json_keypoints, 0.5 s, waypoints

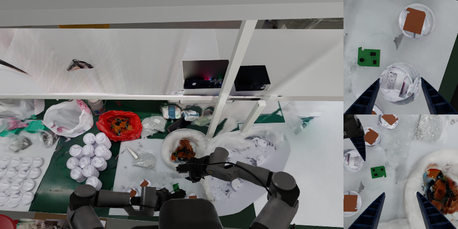R 353 -69 117, 7 46 -89, 99 8 11, 55. L 220 13 33, 13 -40 -91, -95 -31 0, 67. Camera 72 7 1299, 47 0 -88, -3 -100 -1
{"right": {"points": [345.2, -123.3, 223.1, 315.9, -71.4, 112.4, 390.4, -65.7, 120.9]}, "left": {"points": [204.8, 60.8, 142.3, 178.9, -0.7, 33.5, 261.3, 26.2, 33.2]}}

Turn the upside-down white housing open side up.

{"right": {"points": [345.1, -123.0, 223.2, 316.4, -71.1, 112.5, 389.8, -65.5, 120.9]}, "left": {"points": [204.4, 62.0, 134.2, 184.4, 2.7, 25.3, 255.1, 25.4, 25.3]}}
